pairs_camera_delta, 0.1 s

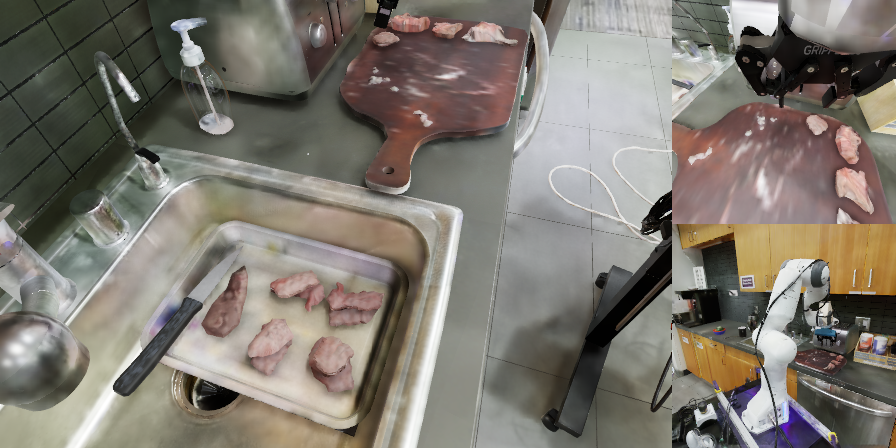R 76 -351 693, -19 55 81, 12 -81 58, 69. Camera 422, -7 -63 -78

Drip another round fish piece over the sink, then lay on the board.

position x=-2 y=+35 z=-24 rotation rx=-1.6 ry=+1.8 rz=-1.2 grip=+1
